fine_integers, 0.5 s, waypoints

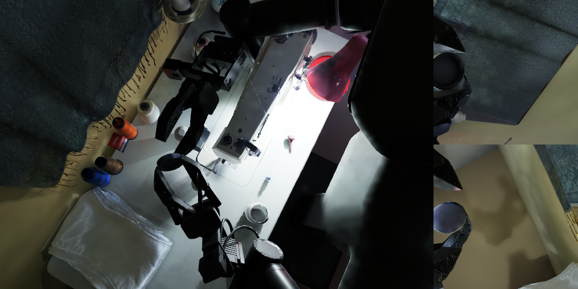R 322 93 317, -1 100 8, -42 6 -91, 79. L 298 124 338, 76 -48 43, -60 -78 19, 52. Camera 179 149 1000, 8 -16 -98, -88 -47 0
32166,9267,31698,-14717,3134,3589,7854,29789,12408,33803,13766,-2466,20647,5214

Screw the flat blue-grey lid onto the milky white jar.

31666,10851,32078,-14673,3111,3636,7811,29790,12408,33798,13781,-2485,20654,1056
